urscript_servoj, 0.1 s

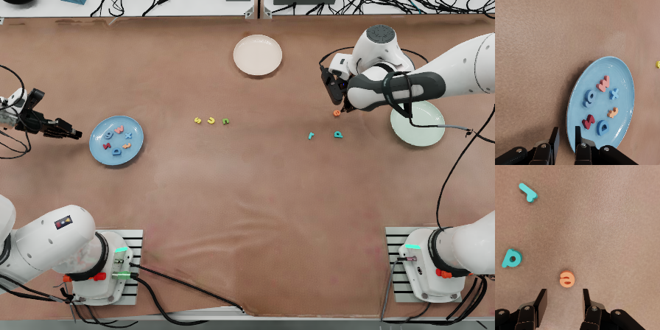R joints 10 21 15 -124 -11 145 -74, 509 -288 70, 0 0 -100, 96 29 0, 44. L joints 33 22 3 -128 -36 117 62, 407 669 61, -2 -64 -76, 0 -76 64, 21. Camera -36 52 1027, 32 1 -95, -1 -100 -1
servoj([0.1725, 0.3729, 0.2596, -2.1693, -0.1926, 2.5381, -1.2989]) # right
rq_move(128) # right
servoj([0.5699, 0.3879, 0.0533, -2.2369, -0.6261, 2.0442, 1.0780]) # left
rq_move(194) # left

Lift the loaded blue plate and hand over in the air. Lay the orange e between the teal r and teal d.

servoj([0.1719, 0.3711, 0.2625, -2.1717, -0.1805, 2.5380, -1.3009]) # right
rq_move(129) # right
rq_move(193) # left
